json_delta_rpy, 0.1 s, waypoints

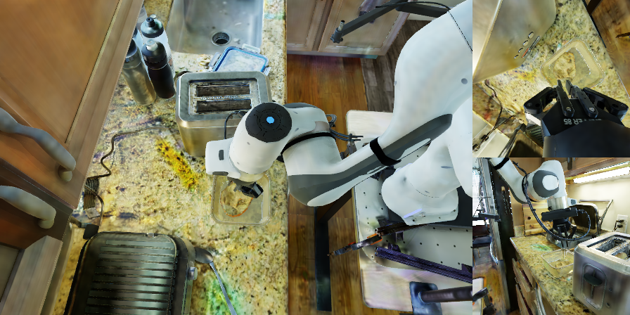R 520 72 126, 17 -8 -98, -76 62 -18, 19. Camera 494 360 850, 3 -45 -89, -100 -8 0

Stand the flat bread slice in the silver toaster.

{"arm": {"position": {"x": -4.4, "y": 11.3, "z": -19.0}, "rotation": {"roll": -0.2, "pitch": -1.8, "yaw": 1.7}, "grip": 0.22}}
